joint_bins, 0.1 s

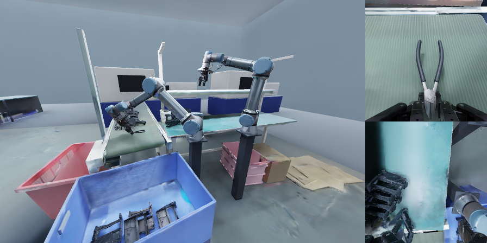R joints 125 -95 80 -80 -79 -59, 274 138 460, -2 22 -98, -100 -9 0, 88. L joints 150 -42 71 -93 -107 -31, 271 863 7, 6 -50 -87, -99 -11 0, 21. Camera -900 611 473, 93 -22 -30, -23 -97 0

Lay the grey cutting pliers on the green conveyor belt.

128 128 128 128 128 128 255 128 128 128 128 128 128 0
